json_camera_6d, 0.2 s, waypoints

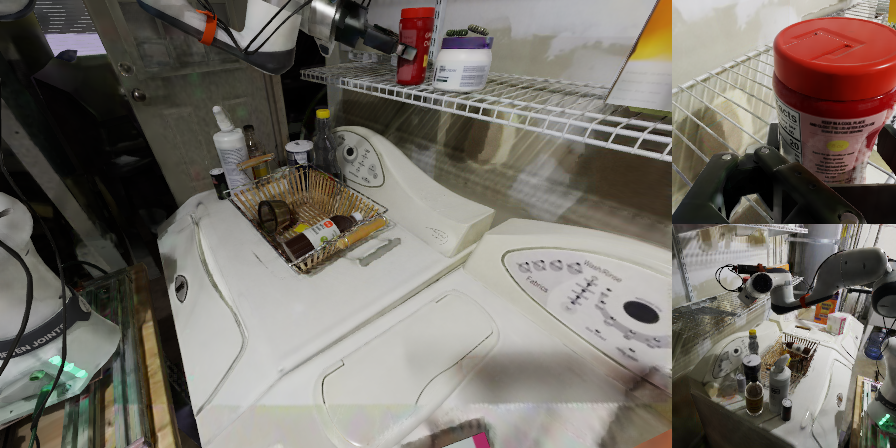R 162 -360 575, 92 38 5, -22 62 -75, 72. Camera 437, -4 -80 -60
{"arm": {"position": [0.162, -0.360, 0.575], "rotation": [0.319, -0.685, -0.655, -0.220, 0.619, -0.754], "gripper": 0.072}}

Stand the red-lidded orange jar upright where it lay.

{"arm": {"position": [0.161, -0.360, 0.572], "rotation": [0.317, -0.671, -0.670, -0.228, 0.632, -0.741], "gripper": 0.088}}
